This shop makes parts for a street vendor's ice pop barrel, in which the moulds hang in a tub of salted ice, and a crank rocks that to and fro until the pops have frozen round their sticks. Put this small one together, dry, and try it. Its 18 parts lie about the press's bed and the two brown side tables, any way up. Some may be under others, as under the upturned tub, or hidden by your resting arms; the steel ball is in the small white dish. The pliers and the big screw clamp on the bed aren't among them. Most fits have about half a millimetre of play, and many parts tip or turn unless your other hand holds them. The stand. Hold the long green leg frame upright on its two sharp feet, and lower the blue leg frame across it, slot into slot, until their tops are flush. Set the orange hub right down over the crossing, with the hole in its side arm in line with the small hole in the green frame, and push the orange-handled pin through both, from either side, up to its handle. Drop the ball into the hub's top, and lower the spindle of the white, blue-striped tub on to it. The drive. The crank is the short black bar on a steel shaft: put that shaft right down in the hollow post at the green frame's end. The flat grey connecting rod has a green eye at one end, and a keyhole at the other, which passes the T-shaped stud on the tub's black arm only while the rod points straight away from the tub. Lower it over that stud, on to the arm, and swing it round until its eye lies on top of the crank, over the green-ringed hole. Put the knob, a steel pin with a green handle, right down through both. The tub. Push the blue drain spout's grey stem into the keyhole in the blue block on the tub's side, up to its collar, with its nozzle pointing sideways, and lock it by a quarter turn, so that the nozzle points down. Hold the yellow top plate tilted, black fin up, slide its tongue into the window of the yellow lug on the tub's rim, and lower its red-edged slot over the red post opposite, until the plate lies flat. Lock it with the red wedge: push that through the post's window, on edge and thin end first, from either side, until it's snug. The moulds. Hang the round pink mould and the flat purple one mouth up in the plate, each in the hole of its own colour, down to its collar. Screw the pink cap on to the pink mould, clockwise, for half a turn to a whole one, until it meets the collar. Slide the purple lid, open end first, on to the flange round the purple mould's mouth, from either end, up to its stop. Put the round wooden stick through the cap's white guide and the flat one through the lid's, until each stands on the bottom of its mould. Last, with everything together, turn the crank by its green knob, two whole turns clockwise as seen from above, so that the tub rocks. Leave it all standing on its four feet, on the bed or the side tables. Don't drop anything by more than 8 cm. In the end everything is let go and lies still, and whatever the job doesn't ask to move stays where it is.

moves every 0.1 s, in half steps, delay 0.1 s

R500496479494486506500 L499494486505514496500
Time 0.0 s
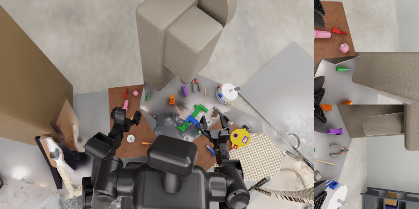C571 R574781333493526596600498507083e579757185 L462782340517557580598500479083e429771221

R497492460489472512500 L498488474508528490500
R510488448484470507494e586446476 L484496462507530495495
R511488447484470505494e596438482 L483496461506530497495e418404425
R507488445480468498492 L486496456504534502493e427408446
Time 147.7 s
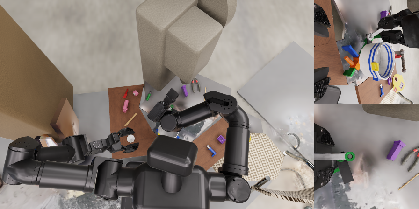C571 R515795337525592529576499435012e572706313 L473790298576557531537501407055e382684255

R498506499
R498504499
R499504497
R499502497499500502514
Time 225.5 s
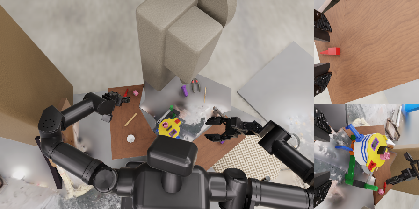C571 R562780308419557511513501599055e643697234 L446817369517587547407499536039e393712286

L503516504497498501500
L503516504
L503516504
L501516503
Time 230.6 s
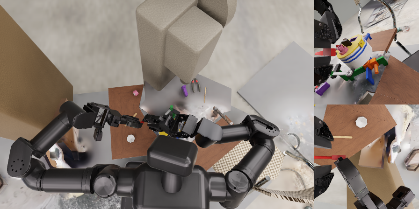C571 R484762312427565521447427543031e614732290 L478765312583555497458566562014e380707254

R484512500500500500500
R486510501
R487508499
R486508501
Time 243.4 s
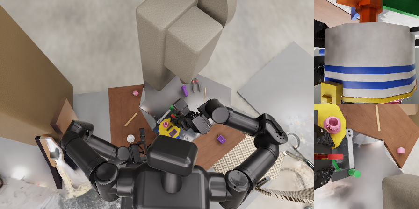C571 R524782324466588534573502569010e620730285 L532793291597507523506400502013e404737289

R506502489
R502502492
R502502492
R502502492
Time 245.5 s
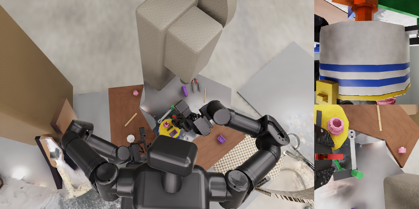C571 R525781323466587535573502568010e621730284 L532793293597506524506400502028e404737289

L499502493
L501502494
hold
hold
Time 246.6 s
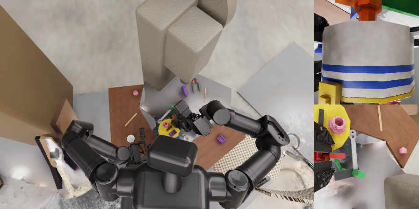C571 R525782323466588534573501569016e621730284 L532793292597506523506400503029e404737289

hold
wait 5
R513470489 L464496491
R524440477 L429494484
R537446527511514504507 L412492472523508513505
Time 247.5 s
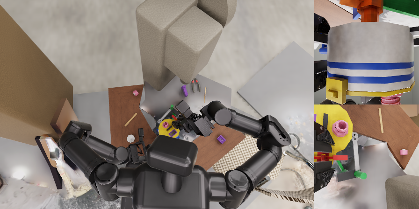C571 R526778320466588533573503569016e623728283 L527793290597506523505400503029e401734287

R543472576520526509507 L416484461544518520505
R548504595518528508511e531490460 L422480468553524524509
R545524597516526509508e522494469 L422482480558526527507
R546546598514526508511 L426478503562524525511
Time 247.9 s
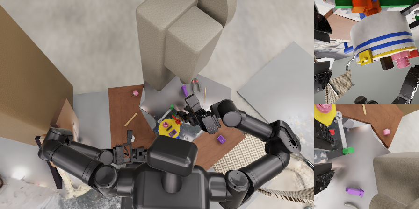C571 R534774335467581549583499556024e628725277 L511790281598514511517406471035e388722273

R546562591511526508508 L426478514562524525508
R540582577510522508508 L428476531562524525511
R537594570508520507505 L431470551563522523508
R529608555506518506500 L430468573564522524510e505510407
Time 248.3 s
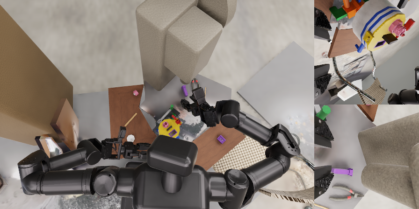C571 R543785355472572563591499542034e629730272 L496787281595530499521430432046e380715244

R526614548506518506500 L430472578563524526507
R522622535504516505500e480540498 L430474587563526526505
R520624529504514505500e476540503 L431474597562526525500
R513580514500508500500 L433474609560524524500
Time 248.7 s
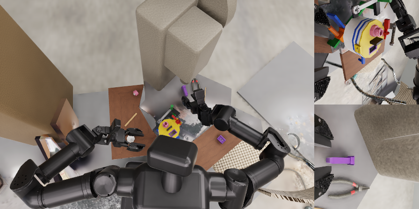C571 R547806366477566571595500531036e626738271 L482783296588547498514469406054e380716234

R508534498 L437476614558524523500
L463484571535514515500
L487490527511504504500
L501496503
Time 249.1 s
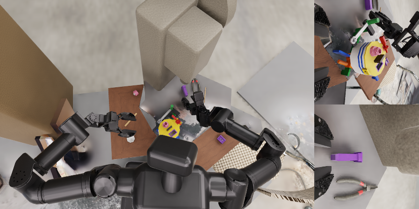C571 R548813367479567571596501528036e624741271 L472779312582557503504500400055e380715239

L501496503
hold
L501498503
hold
hold
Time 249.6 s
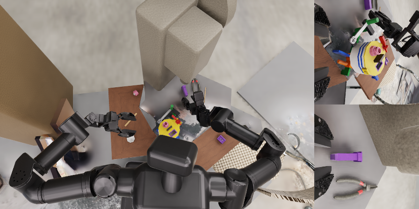C571 R548813367479567571596500528036e624741271 L472779312582557503503500400055e380715240

hold
R495512513
R494522524502500501500
R491526525
R497518514
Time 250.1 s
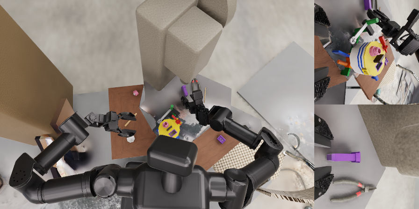C571 R547815370479566572596500528036e622742272 L472779312582557503503501400055e380715240

R496516511
R495514513
R495512513
R495510513
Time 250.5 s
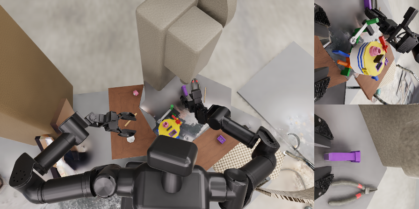C571 R547818372479566572596500528036e620744274 L472779312582557503503501400055e380715240

R495510513
R496510511
R496510511
R498506508
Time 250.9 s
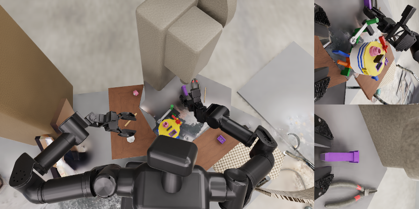C571 R546820375479566572596500528036e618745275 L472779312582557503503501400055e380715240

R498502504
R499500502503500499465
R497500501503500499465
R496502498500500500473
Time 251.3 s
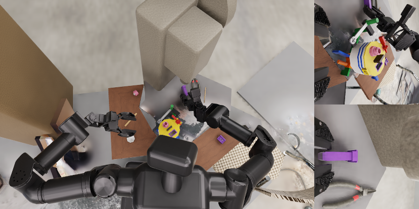C571 R546820376479566572596500528022e618745276 L472779312582557503503501400055e380715240

R497504496497500501485
R499504497500500500485
R501502498500498500485
hold
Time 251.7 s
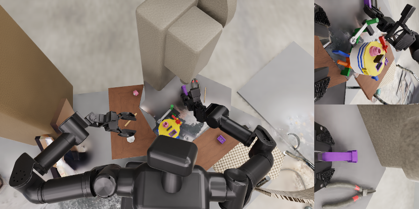C571 R546820376479566572596500528016e617746276 L472779312582557503503501400055e380715240

hold
hold
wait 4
R503472495503500499490 L544484503489496499500
R503442490505498498490 L587470507480492498500
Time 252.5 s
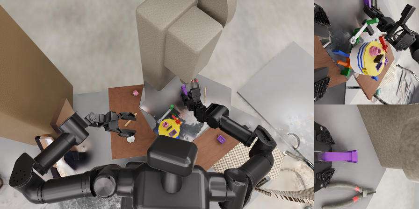C571 R546820375478566572596500529016e619745274 L474779313582557503505499400055e380714242

R502418462524486497490 L610462503479496497500
R502408435542476498490 L609462505479496497500
R502430401542472498490 L609464505477494496500
R497436393542472498490 L608464502477494496500
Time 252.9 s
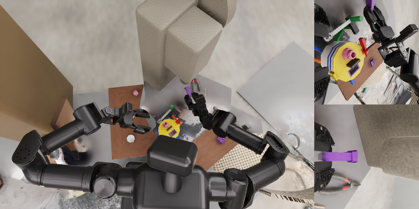C571 R550805366473552581592489537016e628738265 L495772315584555500511482402055e382706262

R501432398544472499490 L607466504479494497505
R502434396542472498490 L608466507479494497505
R507436396542472498490 L608466507477494496505
R507434399542474498490 L608466507477494496500
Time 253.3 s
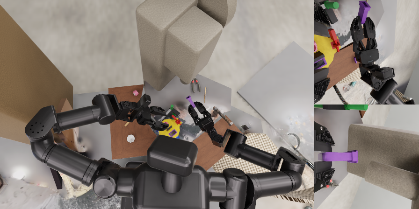C571 R551791346457525587582471549016e638729249 L517765317585552496516466407058e392697285

R514438400543474496490 L611464506477494496500
R514436403543474496490 L611464506477492496500
R516438404543474496490 L565478502488496498500
R515436406543474496490 L522492498
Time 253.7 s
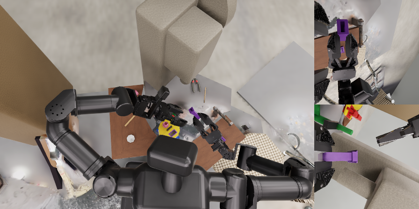C571 R553777325441499580571452552016e641721242 L537758318587549493521452415060e406693300

R509464446524484497490
R503490486506496501490
R496494498
R495494497
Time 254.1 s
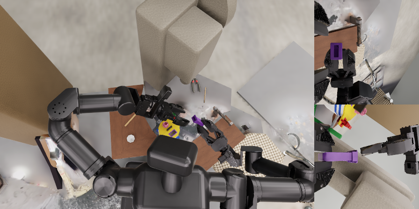C571 R556772316434489574565443550016e642717239 L539758318587549493521451415060e407692302

R495494497
R495494497
R496496498
R498496499
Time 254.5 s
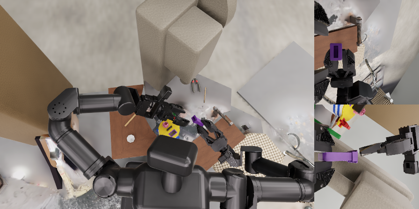C571 R555771316434488574566443550016e642717240 L539757318587549493520451415060e408693302

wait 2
L515510497
L528518495500498500500
L530520496
L517512498
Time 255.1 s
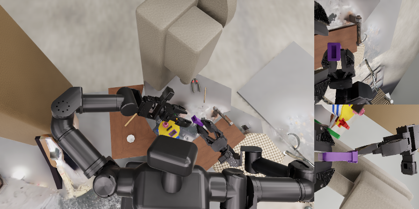C571 R555771316434488574566443550016e642717240 L542760317587549493521451415060e410694304

L515510501503498499500
L515510501
L515510497
L513508498
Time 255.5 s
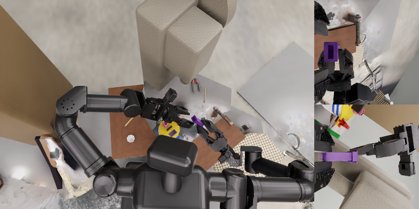C571 R555771316434488574566443550016e642717240 L545762317587549494521451415060e413695306

L508504502
L508504502
L511506504
L512508502
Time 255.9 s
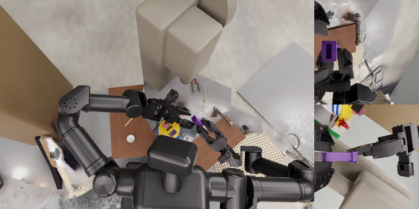C571 R555771316434488574566443550016e642717240 L547763317587549494521451415060e414696307

L508506502
L504502502
hold
L500498504500498500460
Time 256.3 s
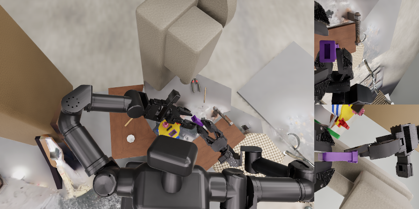C571 R555771316434488574566443550016e642717240 L549764316587549494521451415060e416697308

L500500504500498500460
L501500503500500500460
L500500500500500500462
L500500500500500500462
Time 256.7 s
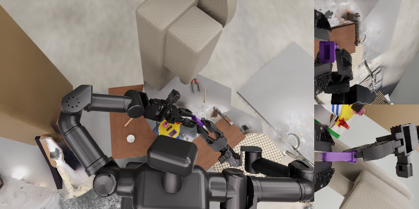C571 R555771316434488574566443550016e642717240 L549764317587549494522451415040e416697308

L500500500500500500462
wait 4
R499500502500500500517
R499500502500500500517
R500500500500500500515
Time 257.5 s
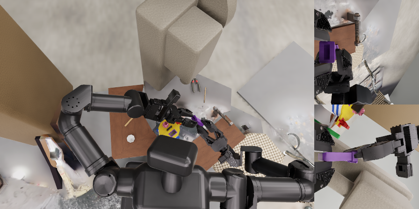C571 R555771316434488574566443550021e642717240 L549764317587549494521451415040e416696308

R500500500500500500507
hold
hold
hold
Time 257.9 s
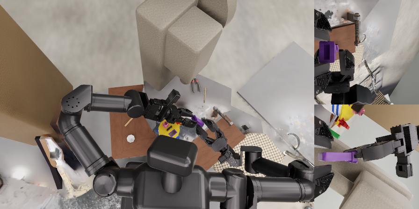C571 R555771316434488574566443550031e642717239 L549764317587549494521451415040e416696308

hold
R511502488
R519504478
R523510479
R520510481
R519508483
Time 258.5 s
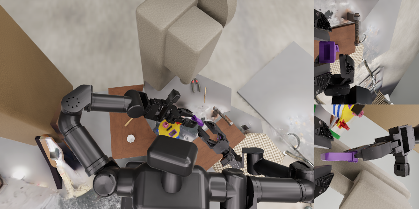C571 R558771313433487574566443550031e642716239 L549764317587549494521451415040e416696308

R517508486
R514506487
R514506487
R514506487
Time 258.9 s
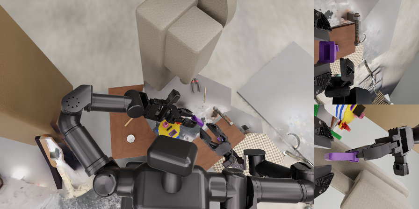C571 R560771310434487574566443550031e642715238 L549764317587549494521451415040e416696308

R514506487
R509506491
R506506497
R504504500
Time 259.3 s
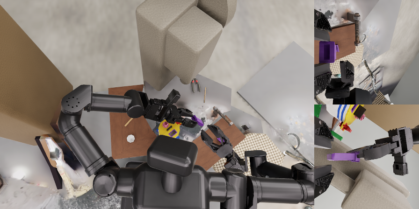C571 R561772308434487574566443550031e642714238 L549764317587549494521451415040e416696308

R503504499
R503504499
R503504499
hold
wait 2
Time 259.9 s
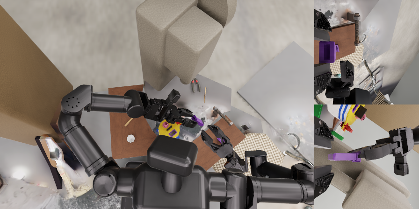C571 R562772308434488574566443550031e642712237 L549764317587549494521451415040e416695308

hold
R540506497480488491507 L482498490513522509490
R580510496461478483507 L465498481526544519490
R591508504458476477512 L458494486535552524490
R567508503457472479510 L458496486534554525490
R534508500456472480513 L459496484532554525490
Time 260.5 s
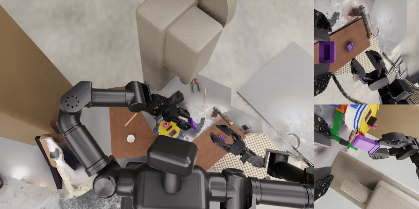C571 R575775308423515562551455573040e643700234 L542764312576562479499468405040e420686308

R513508501454472479510 L459496484532554525490
R475506500453470481510 L459494484533554523490
R451504503455470482506 L459494484533554523490
R418502503455470482500e501502507 L458496481533554523490
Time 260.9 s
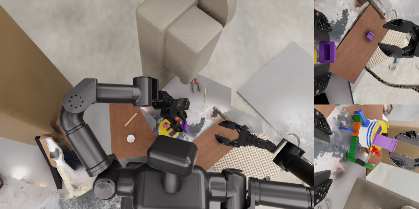C571 R576779307418545535529479593052e642690234 L533764309553579469465487407040e427675307

R401502505455470482500e506538517 L459496480534554525490
R430488507479482493500 L459496480532554525490
R473484508498494499500 L458494481532554525490
R501496503 L469512485523538517490
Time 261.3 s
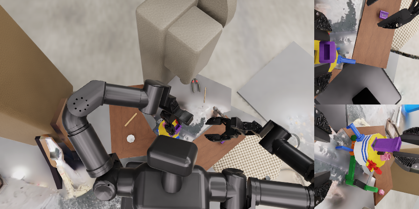C571 R562780308419557511514501599054e642694236 L524763305526593473433498426040e434665305

R499496502 L482528490513524509490
R499496502 L489524494506510506490
R499496502 L495510497
hold
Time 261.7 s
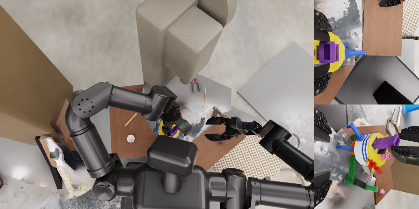C571 R563780308419558511514501599054e642694236 L521767303517596479423499436040e438662304

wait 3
L498506499
L499510497498498499490
L499512497
L496510498
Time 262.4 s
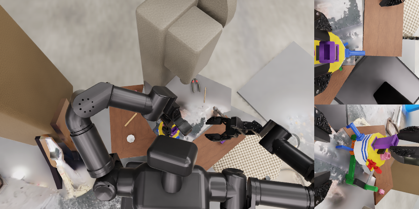C571 R562780308419558511514501599054e642694236 L521768303517596479423500436040e438662304

L498512499
L498514499
L498514499
L498516499
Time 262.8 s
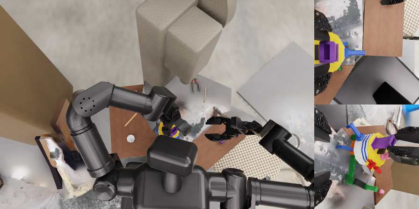C571 R562780308419558511514501599054e642694236 L521769303517596478423499436040e438663305

L498512499
L498512499
L500514500e499518511
L498512499e499520511
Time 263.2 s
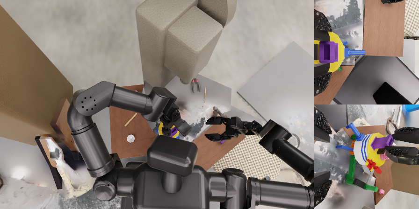C571 R562780308419558511514501599054e642694236 L520772303517596478423499436040e439664306

L501510498
L501512498
L501510498
L498512499
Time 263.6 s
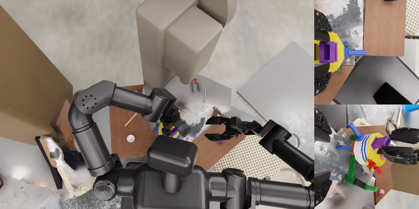C571 R562780308419558511514501599054e642694236 L521774303517596478423499436040e439667307

L500514500
L498512499
L498512499
L499514502
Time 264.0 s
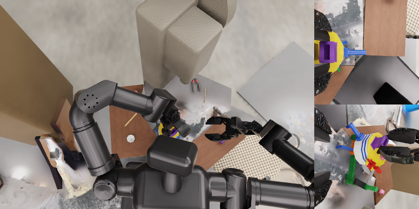C571 R562780308419558511514501599054e642694236 L521776302517596478423499436040e439668308

L497512501e499518511
L500512500e497520510
L501512498
L501510498
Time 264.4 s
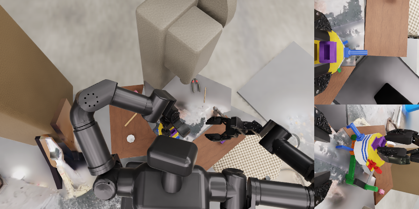C571 R562780308419558511514501599054e642694236 L520778303517596478424499436040e439670309

L500510500
L500514500
L500512500
L500510500
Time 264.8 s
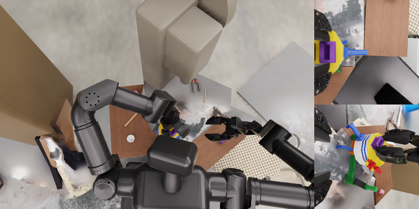C571 R562780308419558511514501599054e642694236 L521780302517596478423499436040e439672310

L499510502
L497508501
L500504500e497512505
Le497512505
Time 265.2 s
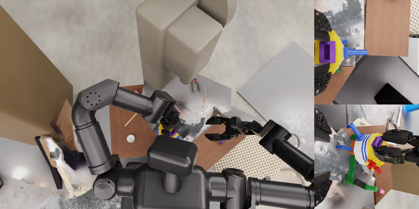C571 R562780308419558511514501599054e642694236 L520781303517596478423499436040e439673311

hold
hold
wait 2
L498500499500500500517
L500500500500500500517
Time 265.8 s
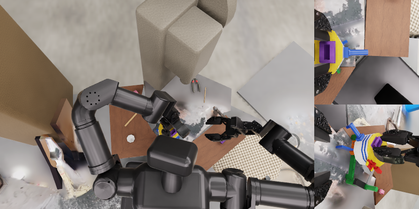C571 R562780308419558511514501599054e642694236 L520781303517596478423499436040e439674311

L500500500499500502515
L500500500499500502508
hold
hold
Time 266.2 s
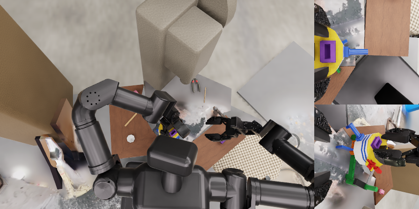C571 R562780308419558511514501599054e642694236 L520781302517596478423499436055e439673311

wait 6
L494470506
L490438515
L474442543506522497500
L458464564511542497500
